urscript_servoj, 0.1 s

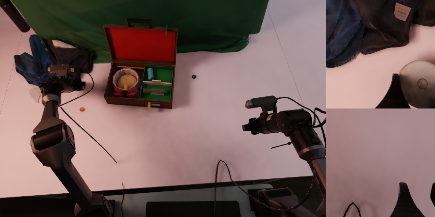R joints 3 68 -51 2 60 -4, 246 -278 166, 30 2 -95, 9 -100 0, 32. L joints 21 127 -97 -14 34 26, 536 446 62, 54 4 -84, 5 -100 -1, 50. Camera -2 56 903, 42 -1 -91, -7 -100 -2
servoj([0.0573, 1.1918, -0.8864, 0.0357, 1.0518, -0.0757]) # right
rq_move(172) # right
servoj([0.3737, 2.2156, -1.7004, -0.2419, 0.5895, 0.4600]) # left
rq_move(128) # left

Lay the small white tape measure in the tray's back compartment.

servoj([0.2691, 2.1165, -1.7293, -0.1580, 0.7064, 0.3280]) # left
rq_move(146) # left
